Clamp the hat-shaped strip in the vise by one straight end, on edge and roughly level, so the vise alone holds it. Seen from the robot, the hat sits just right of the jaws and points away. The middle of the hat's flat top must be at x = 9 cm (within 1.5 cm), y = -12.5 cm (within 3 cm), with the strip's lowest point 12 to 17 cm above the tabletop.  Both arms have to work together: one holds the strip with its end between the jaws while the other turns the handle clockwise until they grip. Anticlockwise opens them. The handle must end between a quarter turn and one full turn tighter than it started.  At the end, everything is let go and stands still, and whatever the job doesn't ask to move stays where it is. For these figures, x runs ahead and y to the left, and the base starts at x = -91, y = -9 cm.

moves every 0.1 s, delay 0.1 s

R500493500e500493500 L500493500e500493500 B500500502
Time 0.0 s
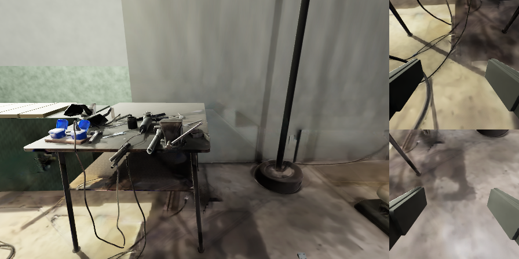C519 R608694386503566575600500497073e611656255 L398710370499568574600503498072e393659238 E500519

R500488498e499486499 L501487499e500486499
R500484498e500484500 L501483499e500484499
R500485499e499482499 L501484499e500481499
R500484498e499480499 L500482499e500480499
R500484498e499482499 L500482499e500482499
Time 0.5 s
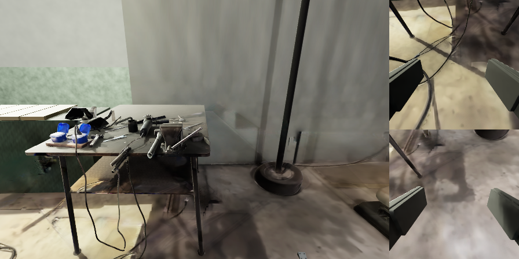C519 R608694386503566575600499497073e611657255 L398710370499568574600504498072e393660238 E500519

R500485499e500482500 L500483499e500482499
R500485499e500482500 L501483499e500482499
R501484498e499482499 L501483499e500482499
R501484498e499482499 L501483499e500482499
R500485498e499483499 L500483499e500482499
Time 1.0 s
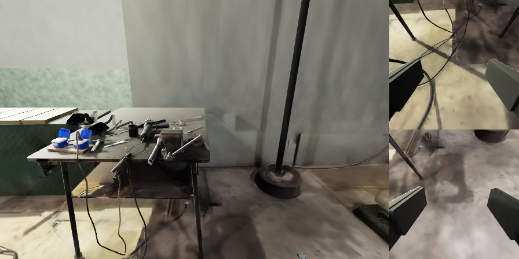C519 R608694386503566575600499497073e611657255 L398710370499568574600504498072e393660238 E500519

R500484498e500483499 L500483499e500482499
R500484498e500482500 L501483498e501482499
R500485499e499482500 L501483499e500482499
R500484499e499482500 L501483499e500482499
R500484498e499483500 L500483499e500482499
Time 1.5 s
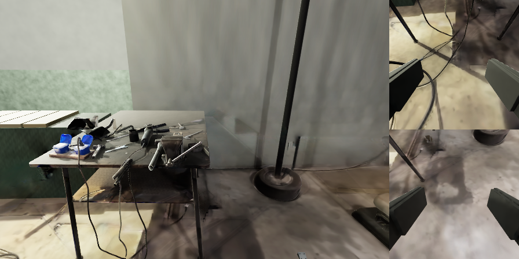C519 R608694386503566575600499497073e611657255 L398710370499568574600504498072e393660238 E500519

R500485498e500483499 L500483499e500482499
R500485498e500482500 L501483499e500482499
R500484498e499482500 L501483499e500482499
R500484498e499482500 L500483499e500482499
R500484499e499483500 L500483499e500482499
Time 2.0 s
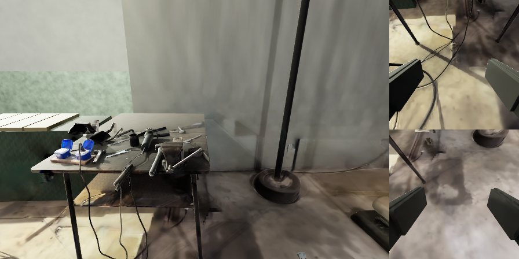C519 R608694386503566575600499497073e611657255 L398710370499568574600504498072e393660238 E500519

R500485499e500483500 L501483498e501482499
R500485498e500482499 L501483499e501482499
R500484498e499482499 L501483499e500482499
R500484498e499483500 L500483499e500482499
R500484498e500483500 L500483499e500483499
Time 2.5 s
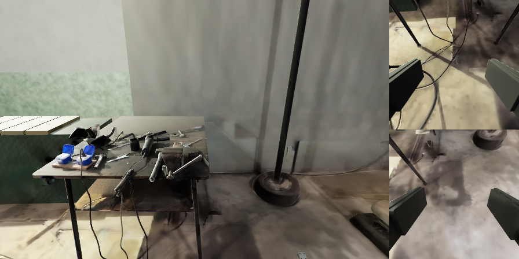C519 R608694387503566575600500497073e611657255 L398710370499568574600504498072e393660238 E500519

R500485498e500482500 L501483499e500482499
R500485499e499482500 L501483499e500482499
R501484499e499482500 L501483498e500482499
R500484498e499482500 L501483499e500482499
R500484498e499482499 L501483499e500482499
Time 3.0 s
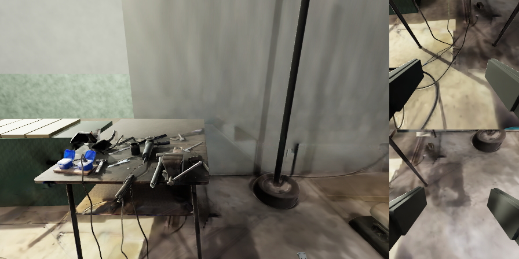C519 R608694387503566575600499497073e611657255 L398710370499568574600504498072e393660238 E500519

R500485498e500482500 L500483499e500482499
R500485498e500483500 L500483499e500483499
R500484499e499483500 L500483499e500482499
R500484499e499482500 L501484499e500482499
R500484498e500482499 L501483499e500482499
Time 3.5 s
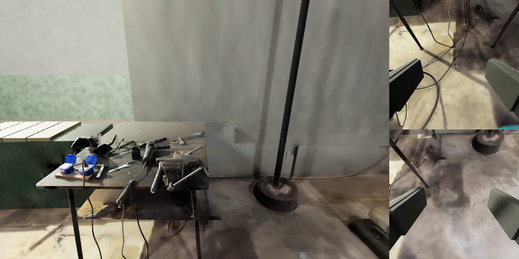C519 R608694387503566575600500497073e611657255 L398710370499568574600504498072e393660238 E500519

R500485498e500482499 L501483498e500482499
R501485498e499482499 L501483499e501482499
R500484498e499483500 L500483499e501482499
R500484499e499483500 L500482499e500483499
R500484499e499482500 L501483499e500482499
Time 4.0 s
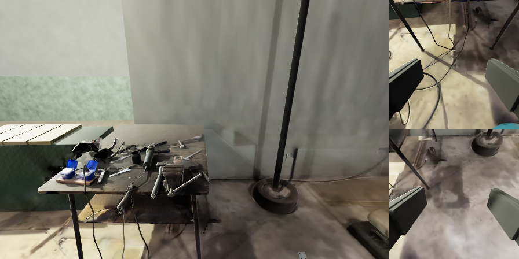C519 R608694387503566575600499497073e611656255 L398710370499568574600504498072e393659238 E500519

R500484498e500482499 L501483499e500482499
R500484498e500482499 L501483499e500482499
R500485498e499482500 L501483499e500482499
R500485498e499482500 L500483498e500482499
R500484499e500483500 L500483499e500482499
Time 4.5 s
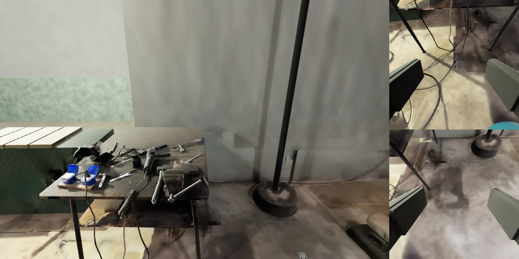C519 R608694387503566575600499497073e611657255 L398710370499568574600504498072e393660238 E500519

R500484499e500482500 L501483499e500482499
R500485498e499482499 L501483499e500482499
R500485498e499483499 L500483499e500482499
R501484498e499483500 L500483499e500483499
R501484498e500483500 L501483499e500482499
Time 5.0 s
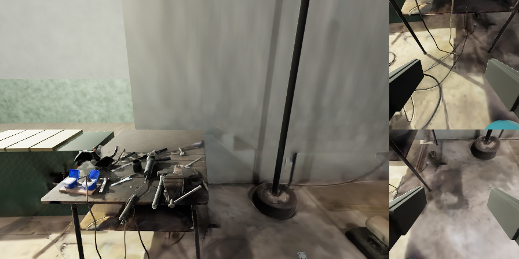C519 R608694387503566575600499497073e611657255 L398710370499568574600504498072e393660238 E500519

R500485498e500482500 L501483499e500482499
R500484499e499482500 L501483499e500482499
R500484499e499482500 L500483498e500482498
R500484498e499482499 L500483499e500482499
R500489498e499487499 L501488499e501487499
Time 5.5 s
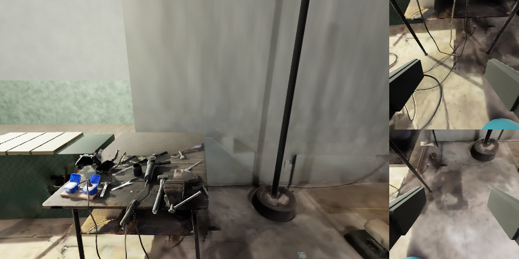C519 R608694387503566575600499497073e611658255 L398710370499568574600504498072e393661238 E500519

R500496499e500494500 L501495499e501494499
Re500497499 Le500497499
R500502498e499498499 Le500497499
R500502498e499498499 Le500497499
R500502498e499498499 Le500497499
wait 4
R497498499500496500464 L512495495504501503471
R493496498500492500464 L524491490507502506471
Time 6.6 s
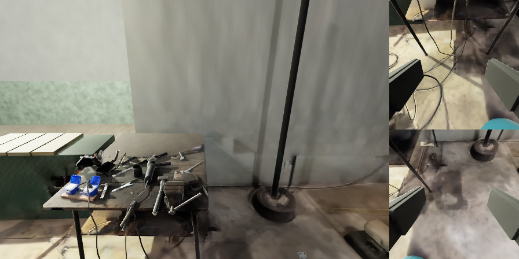C519 R608693386502566575600500498067e614656255 L398709370498567575600505498066e396659236 E500519

R491491497501487500476e546489500 L542488481511503509483
R487489496501482501491e560483502 L554483476515504512495
R490490494501481499495 L558484473515505512500
R489489495501481500500 L557485473515504512500e579472462
R489489495501481500500e571456519 L557485473515504512500e495494469
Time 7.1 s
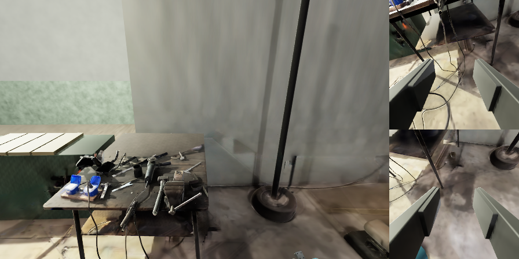C519 R600689384479565573596501527038e636648257 L421700361493544589597525495044e425656219 E500519

R492489496501482499500 L570483470518507516500e447508480
R491490495501481499500 L583476466523510519500e439512491
R490489496501481499500e554428541 L591467463527512519500e453510503
R493489496501482498500 L587467463526512518500e476508513
R493489497501482498500 L569478471519508515500
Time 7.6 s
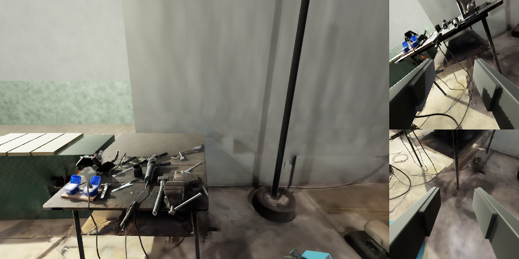C519 R591684381453563561580502559038e666619272 L451690347493513599587549500044e415657214 E500519

R491488497501481499500e511407564 L559481477511514512500
R494486499501481499500e494415559 L560481477505524512500
R492486497501480499500e490450536 L556481475504526513500e461495514
R491487496501479498500 L557480475505526513500e464499517
R485491492501478499500 L558481475505527512500
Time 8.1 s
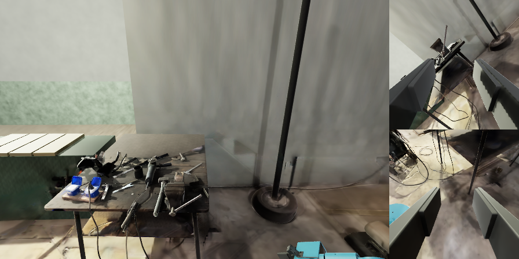C519 R584679379433562542554501584038e669588296 L487681332533497594567571479044e405660221 E500519

R486492492501478499500 L557480475504526512500
R490493497501485500500 L541485482503519509500
R493495499500491500500 L526490489502512506500
R497497499500496500500 L512495495501505503500
R499499501e500504498 L502497499
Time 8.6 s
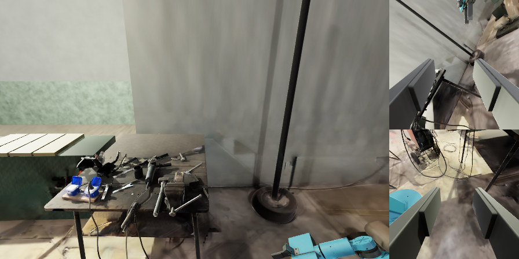C519 R580677376425562524531501595038e665589300 L506675324560500580547581465044e397660226 E499520

hold
hold
E400649
E400649
E442606
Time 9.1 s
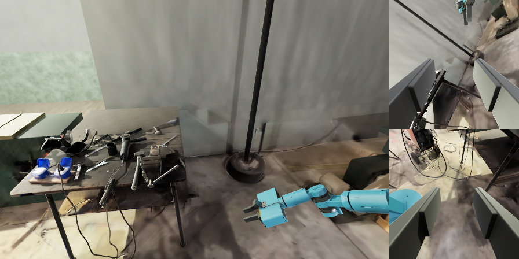C535 R546673389422562507509500600038e646586333 L487671321540500592554581477044e402656201 E490530

E486536
hold
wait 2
B504497504
B508495507
B513492511
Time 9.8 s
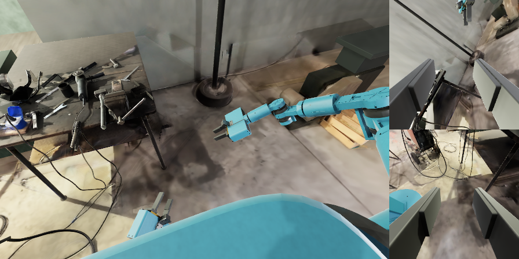C549 R526669392421562497496500600038e632582351 L476667317528500596556581484044e408653188 E480549

B515490512
B516489513
B516489513
B516490514
B516490514
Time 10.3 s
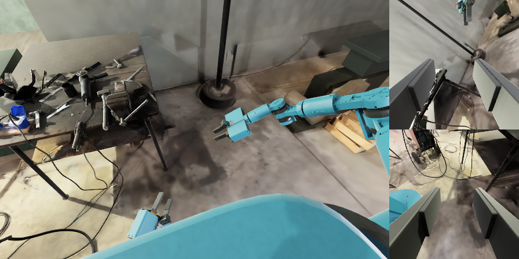C549 R526669392421562497496500600038e632582350 L476667317528500596556581484044e408653188 E480549

B516490514
B516489514
B516489514
B516489514
B516490514
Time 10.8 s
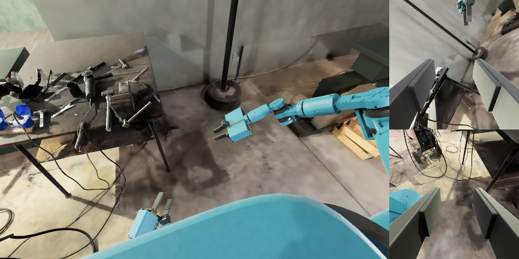C549 R526669392421562497496500600038e632582350 L476667317528500596556581484044e408653188 E480549

B516490513
B516490513
B516489513
B516489514
B516489514
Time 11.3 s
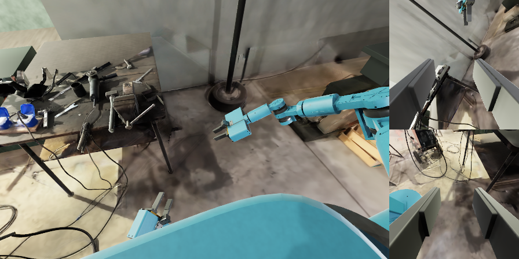C549 R526669392421562497496500600038e632582350 L476667317528500596556581484044e408653188 E480549

B516489514
B516490514
B516490514
B516490514
B516489514
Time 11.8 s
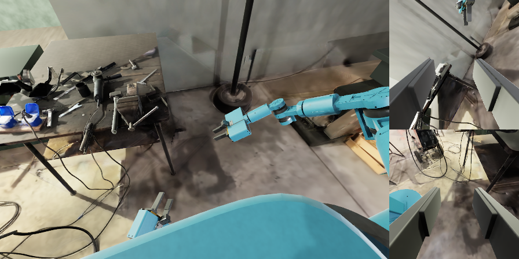C549 R526669392421562497496500600038e632582350 L476667317528500596556581484044e408653188 E480549

B516489514
B516489513
B516489513
B516490513
B516490514
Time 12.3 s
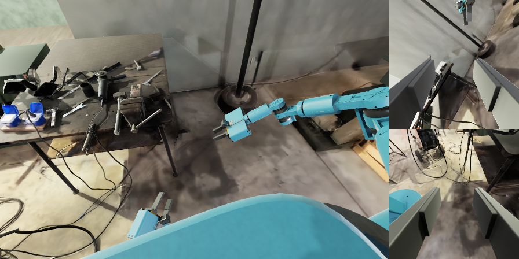C549 R526669392421562497496500600038e632582350 L476667317528500596556581484044e408653188 E480549

B516490514
B516489514
B516489514
B516489514
B516489514
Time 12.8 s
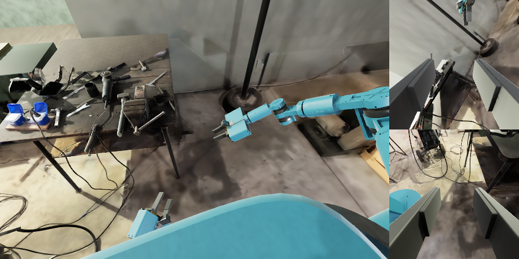C549 R526669392421562497496500600038e632582350 L476667317528500596556581484044e408653188 E480549

B516490513
B516490513
B516490513
B516489514
B516489514
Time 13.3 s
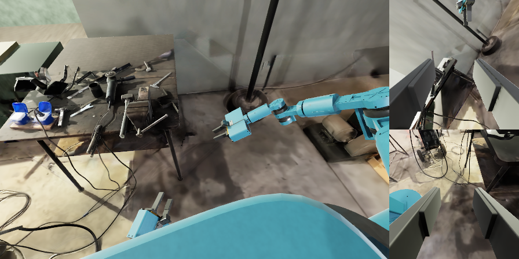C549 R526669392421562497496500600038e632582350 L476667317528500596556581484044e408653188 E480549

B516489514
B516489514
B516489514
B516489513
B516490513
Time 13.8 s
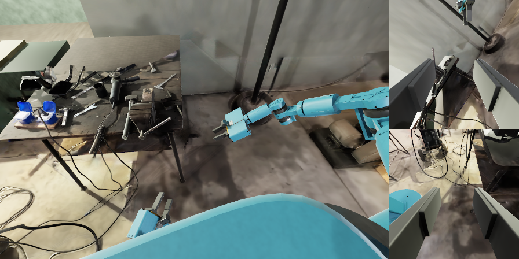C549 R526669392421562497496500600038e632582350 L476667317528500596556581484044e408653188 E480549

B516490514
B516490514
B516489514
B516489514
B516489514
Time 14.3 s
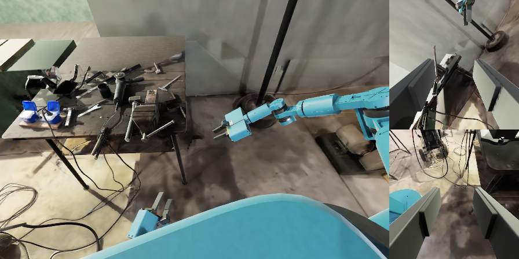C549 R526669392421562497496500600038e632582350 L476667317528500596556581484044e408653188 E480549

B516489513
B515489513
B515489513
B515490514
B516490514
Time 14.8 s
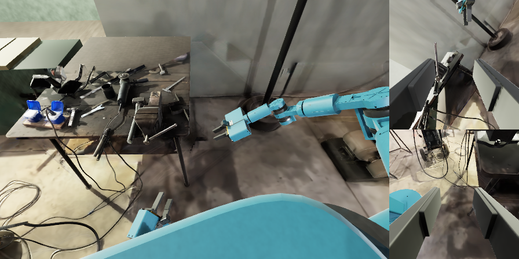C549 R526669392421562497496500600038e632582350 L476667317528500596556581484044e408653188 E480549

B516490514
B516489514
B516489514
B516489514
B516489514
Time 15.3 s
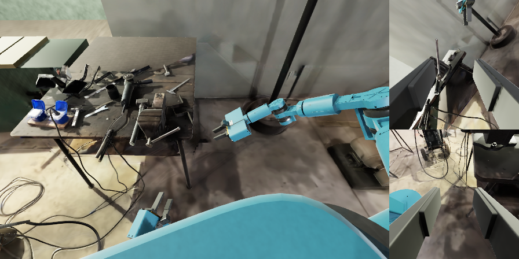C549 R526669392421562497496500600038e632582350 L476667317528500596556581484044e408653188 E480549

B516489514
B516489514
B515490513
B515490513
B515490513
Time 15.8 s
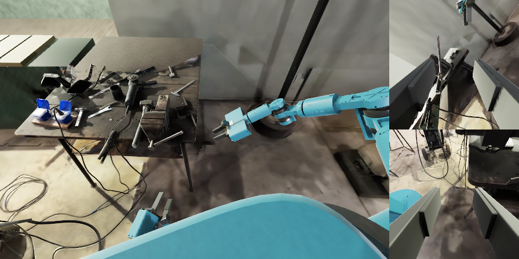C549 R526669392421562497496500600038e632582350 L476667317528500596556581484044e408653188 E480549

B516489514
B516489514
B516489514
B516489514
B516489514
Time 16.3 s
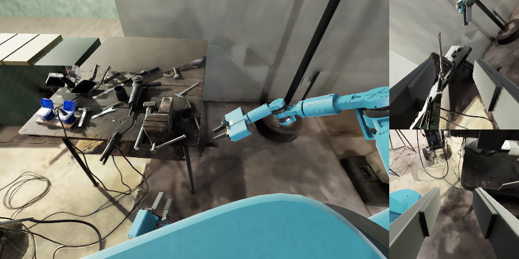C549 R526669392421562497496500600038e632582350 L476667317528500596556581484044e408653188 E480549

B516489514
B516489513
B515490513
B515490513
B515490514
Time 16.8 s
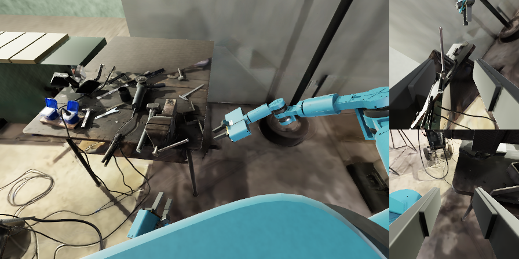C549 R526669392421562497496500600038e632582350 L476667317528500596556581484044e408653188 E480549

B516489514
B516489514
B516489514
B516489514
B516489514
